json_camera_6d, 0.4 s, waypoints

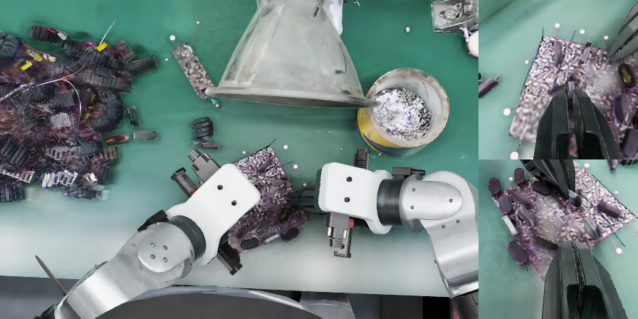R 65 47 704, -82 0 57, 13 -97 18, 0. L 7 40 699, 53 -34 78, 67 73 -13, 4. Camera 711, 0 -20 -98
{"right": {"position": [0.065, 0.047, 0.704], "rotation": [-0.559, -0.226, -0.798, 0.129, -0.974, 0.185], "gripper": 0.000}, "left": {"position": [0.007, 0.040, 0.699], "rotation": [0.522, -0.592, -0.615, 0.670, 0.730, -0.134], "gripper": 0.004}}

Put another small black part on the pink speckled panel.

{"right": {"position": [0.066, 0.049, 0.706], "rotation": [-0.571, -0.239, -0.785, 0.138, -0.971, 0.195], "gripper": 0.000}, "left": {"position": [0.008, 0.042, 0.699], "rotation": [0.526, -0.593, -0.610, 0.663, 0.735, -0.143], "gripper": 0.019}}
